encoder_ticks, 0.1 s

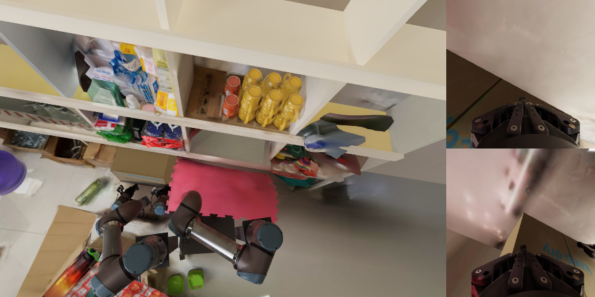R joints 143 21 51 -186 -122 34, 424 279 186, 64 -3 -77, -16 97 -18, 0. L joints 120 48 29 -199 -122 11, 505 558 41, 66 -24 -71, -4 94 -35, 0. Camera 76 -3 1923, 34 -12 -93, -14 -99 7
3680,2290,2623,-73,661,2433,0,3413,2596,2380,-219,661,2176,0

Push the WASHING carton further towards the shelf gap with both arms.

3672,2276,2634,-80,661,2426,0,3404,2572,2406,-234,664,2168,0
